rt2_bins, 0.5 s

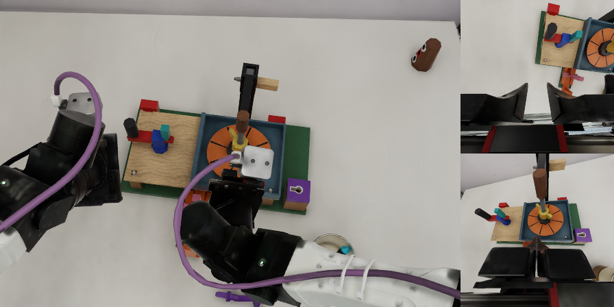R 294 -7 138, 94 -2 -35, -9 -98 -17, 0. L 284 196 158, 61 -5 -79, 3 -100 8, 45. Camera -12 22 863, 44 -4 -90, -1 -100 4

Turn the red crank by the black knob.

0 138 123 127 119 129 126 255 173 108 139 135 138 151 129
